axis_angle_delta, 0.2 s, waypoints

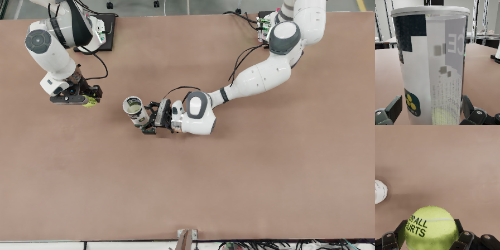R 447 -391 195, 2 -4 -100, 3 -100 4, 68. L 481 -208 94, -21 -96 -19, -98 21 0, 85. Camera 864 34 1031, -34 -2 -94, 1 100 -2

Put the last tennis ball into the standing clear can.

right position: 0.8 3.8 4.2; rotation: 0.79 0.58 -0.19 2.6; gripper: 2.8
left position: 0.0 0.0 0.0; gripper: 8.5
